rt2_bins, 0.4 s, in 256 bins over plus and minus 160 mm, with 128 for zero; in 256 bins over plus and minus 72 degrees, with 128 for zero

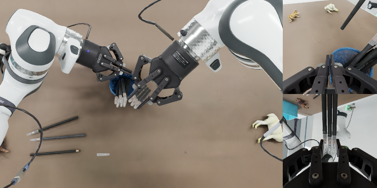R 495 18 293, -61 69 -39, -72 -69 -9, 29. L 604 50 104, -30 -83 -47, -94 33 0, 5. Camera 437 13 883, 12 -1 -99, -1 -100 1

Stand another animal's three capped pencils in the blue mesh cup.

0 129 140 114 134 129 130 255 128 128 128 128 128 128 255
